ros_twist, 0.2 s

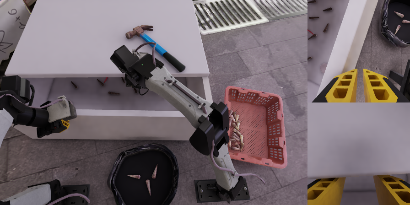R 417 9 286, 49 -5 -87, -7 -100 1, 46. L 238 273 286, 13 -45 -88, -96 -29 0, 8. Camera 13 12 926, 43 -8 -90, -4 -100 7

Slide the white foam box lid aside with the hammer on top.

right_twist: {linear: {x: -0.070, y: -0.017, z: 0.000}, angular: {x: 0.00, y: 0.29, z: 0.25}}
right_gripper: {position: 0.047}
left_twist: {linear: {x: 0.011, y: 0.030, z: 0.125}, angular: {x: 0.03, y: 0.05, z: 0.46}}
left_gripper: {position: 0.008}
